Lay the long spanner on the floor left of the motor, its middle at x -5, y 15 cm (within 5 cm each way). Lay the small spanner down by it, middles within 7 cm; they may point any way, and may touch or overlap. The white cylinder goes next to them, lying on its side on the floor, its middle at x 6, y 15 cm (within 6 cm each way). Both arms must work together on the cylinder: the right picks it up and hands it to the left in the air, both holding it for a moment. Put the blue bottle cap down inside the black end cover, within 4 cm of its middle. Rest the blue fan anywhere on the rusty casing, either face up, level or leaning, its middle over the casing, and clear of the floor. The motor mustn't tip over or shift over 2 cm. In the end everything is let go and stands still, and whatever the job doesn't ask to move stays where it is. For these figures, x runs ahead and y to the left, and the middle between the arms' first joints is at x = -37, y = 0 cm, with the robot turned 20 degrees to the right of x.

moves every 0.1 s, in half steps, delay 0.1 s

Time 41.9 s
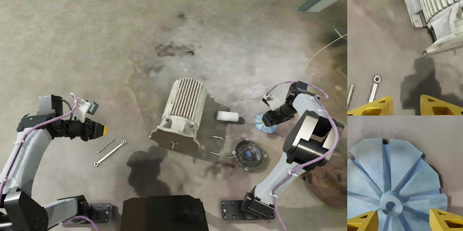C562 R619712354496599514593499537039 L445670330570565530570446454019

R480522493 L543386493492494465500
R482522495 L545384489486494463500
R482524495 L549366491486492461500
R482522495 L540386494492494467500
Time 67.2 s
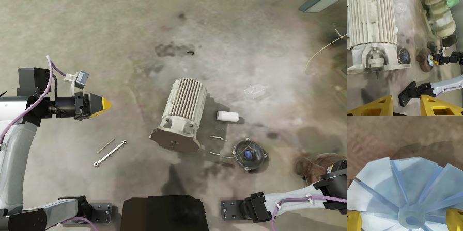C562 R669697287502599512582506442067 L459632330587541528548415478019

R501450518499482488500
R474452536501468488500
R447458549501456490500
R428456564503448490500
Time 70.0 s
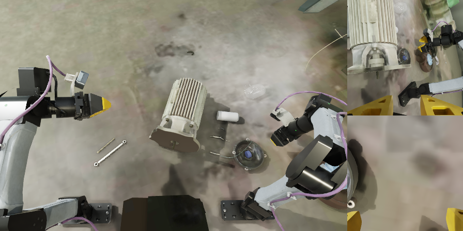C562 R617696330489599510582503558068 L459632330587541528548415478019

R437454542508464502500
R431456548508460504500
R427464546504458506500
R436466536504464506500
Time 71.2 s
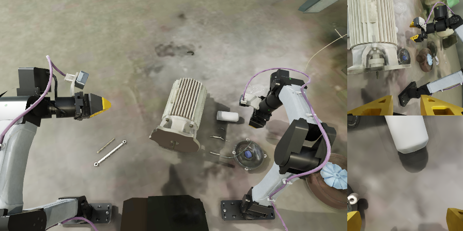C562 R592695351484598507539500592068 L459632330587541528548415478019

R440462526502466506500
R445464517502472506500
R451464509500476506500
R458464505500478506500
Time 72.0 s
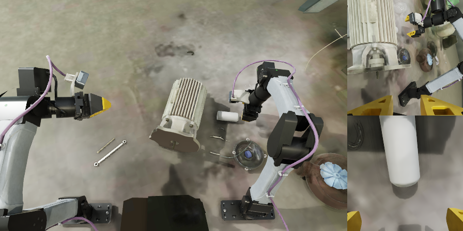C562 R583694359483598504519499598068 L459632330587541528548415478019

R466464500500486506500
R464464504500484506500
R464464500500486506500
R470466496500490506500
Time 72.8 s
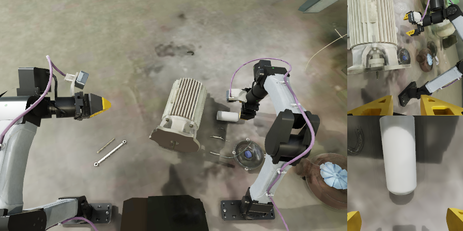C562 R581694360482598503514499599068 L459632330587541528548415478019

R480470493500494506500
R487478489
R495486490
R498488494
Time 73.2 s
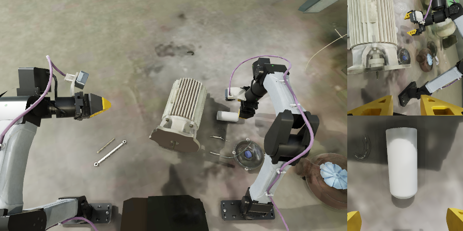C562 R578692360479598502511500599068 L459632330587541528548415478019

R500490500
R502490502
R502490504
R502490504
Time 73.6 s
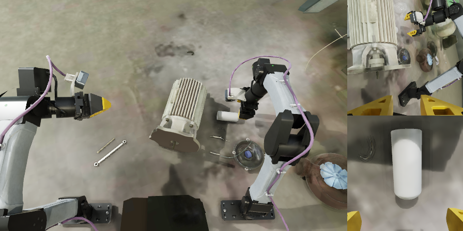C562 R578691359479598501511501599068 L459632330587541528548415478019

R502490504
R502492502
R502492502
R502494502
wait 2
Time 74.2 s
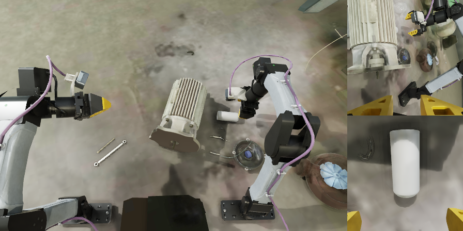C562 R578690359479598502511500599068 L459632330587541528548415478019

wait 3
R504532502500500498506
R506562504500500498506
R506568502
R506580502
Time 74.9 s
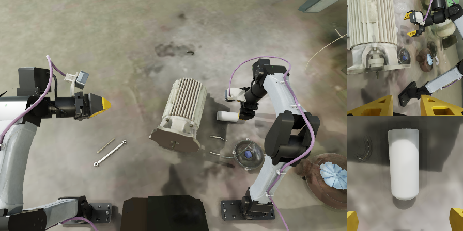C562 R578693359479598503511500599073 L459632330587541528548415478019

R505580508
R506584506
R506582504
R504580502
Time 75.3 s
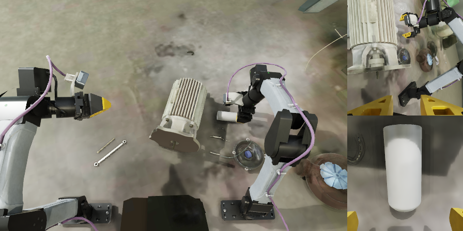C562 R578700360479598505511497599073 L459632330587541528548415478019

R504578498492500500500
R504576496492500500500
R502574494490500499500
R503570490490500499500
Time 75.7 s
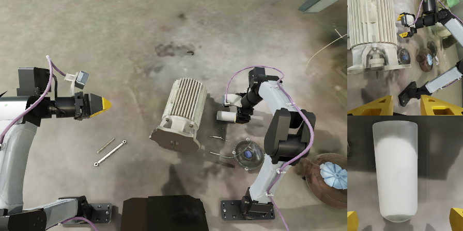C562 R578704361479598507510495599073 L459632330587541528548415478019

R503568490490500499500
R501566486488500499500
R501566486488500499500
R501566486488500499500
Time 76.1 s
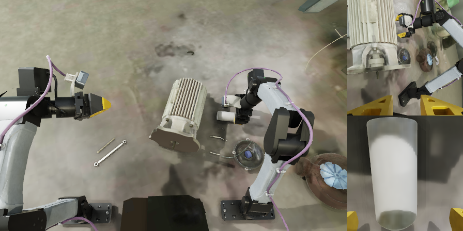C562 R578707362479598508510494599073 L459632330587541528548415478019

R501562484488500499500
R501558484488500499500
R501554484488500499500
R501552484486500499500
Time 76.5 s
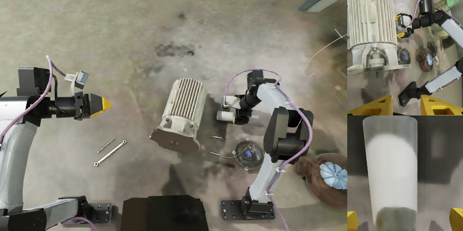C562 R578708362479598508510494599073 L459632330587541528548415478019

R501552482486500501500
R501552482486500501500
R501544484488500499500
R501524490494502500500
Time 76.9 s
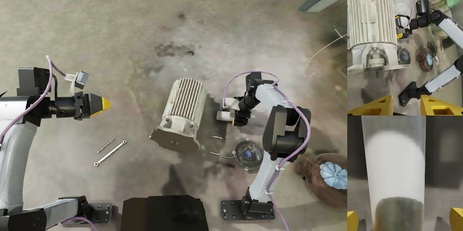C562 R578714360479598503510499599073 L459632330587541528548415478019

R500508498
hold
hold
hold
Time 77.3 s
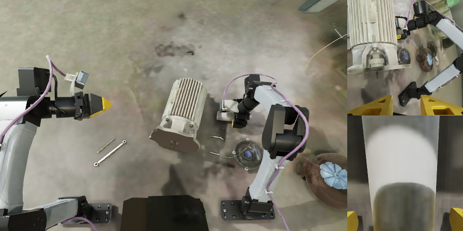C562 R578715360479598502510500599073 L459632330587541528548415478019

hold
hold
R502498498500500500495 L500500500500500500540
R502496500500500500495 L502500500500500500540
R502496500500500500490 L500500500500500500540
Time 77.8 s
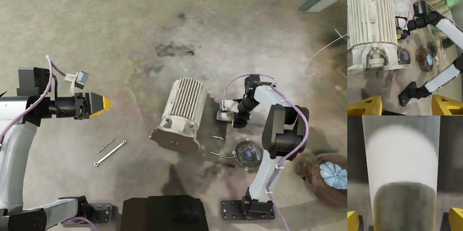C562 R578715360479598502510500599071 L459632330587541528548415478048

R502496500500500500490 L500500500500500500532
R502496500500500500490 L500500500500500500522
R502496500500500500490 L500500500500500500507
R502496500500500500490
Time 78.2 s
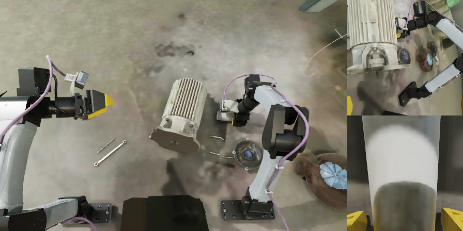C562 R578715360479598502510500599054 L459632330587541528548415478089

R502496500500500500490
R500496500500500500490
R500496500500500500490
R500496500500500500490
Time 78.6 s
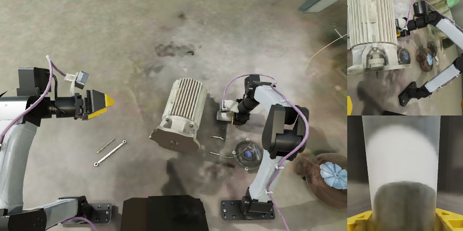C562 R578715360479598502510500599042 L459632330587541528548415478090

R500496500500500500490
R500496500500500500495
R500498500500500500495
R500498500500500500495
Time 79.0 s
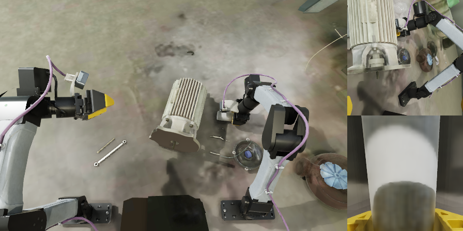C562 R578715360479598502510500599042 L459632330587541528548415478090

R500498500500500500505
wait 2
R500468500502504500500
R500438500504508502500
R500428502506510502500
R499404510514518507500
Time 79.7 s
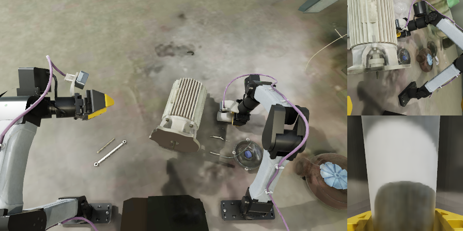C562 R578714358479598500511502599042 L459632330587541528548415478090

R497388512519524511500
R497384512521530513500
R495380512521532517500
R493382514521534521500
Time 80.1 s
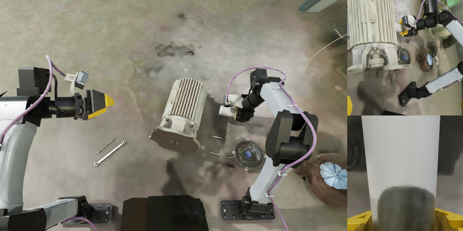C562 R579699359478597509523496597042 L459632330587541528548415478090

R491386513521534523500
R487386509520532527500
R481382509518532529500
R479380509518530531500
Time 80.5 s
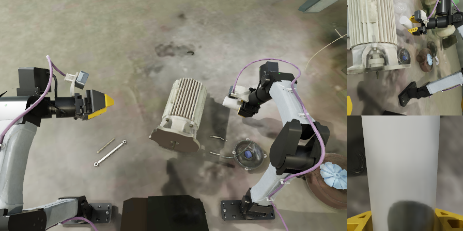C562 R579687359473595518536493593042 L459632330587541528548415478090

R470380506518528533500
R460384500518528535500
R456388497518528535500
R442392494516526537500
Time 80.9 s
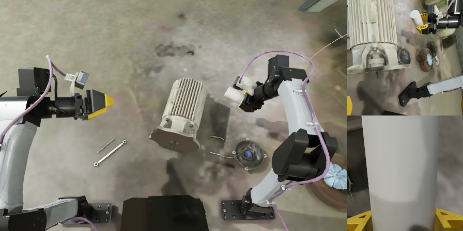C562 R576674358466590526550494586042 L459632330587541528548415478090

R430394494514524541500
R424402491514520541500
R409412488513518543500
R401420486513518545500
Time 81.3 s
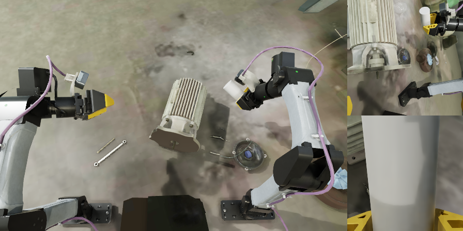C562 R569663355458585532562501579042 L459632330586541528548415478090

R399432484511516545500
R399444488509516545500
R398452494509514545500
R400454496509514545500
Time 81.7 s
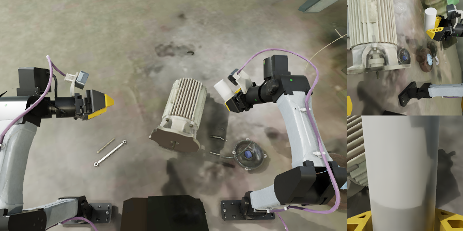C562 R556657349448578534568513573042 L459632330586541528548415478090

R398452496509512547500
R398448496511512547500
R400446496511510547500
R398444496511508549500
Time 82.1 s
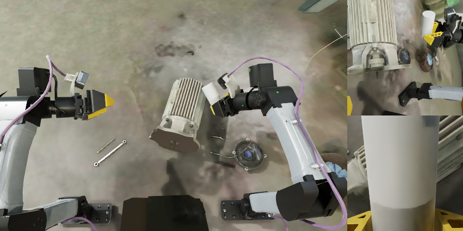C562 R542657344439572534570528566042 L459632330587541528548415478090

R396442498511508549500
R398442496509508549500
R396438494507504549500
R398434494507502551500
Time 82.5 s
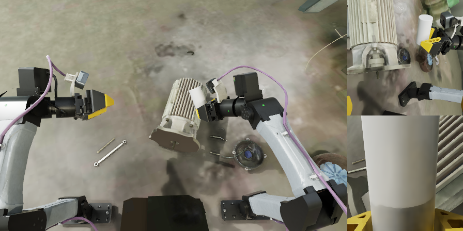C562 R529657340431564533568543560042 L459632330587541528548415478090

R398432494505500550500
R398432490505500550500
R397428486505500550500
R399428484505498550500
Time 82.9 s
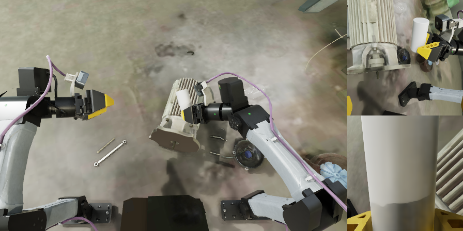C562 R515656336422556530562558553042 L459632330587541528548415478090

R399424484503498550500
R401422486503498550500
R401424486503496550500
R401432486499496548500
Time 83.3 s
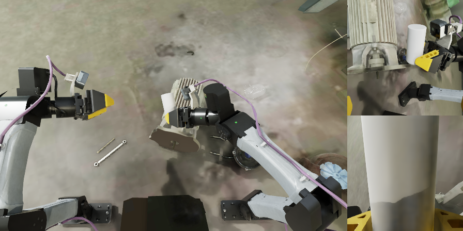C562 R500652329413543524550573547042 L459632330587541528548415478090

R399442488495494546500
R400448490493494544500
R401448488493494544500
R401442486493494544500
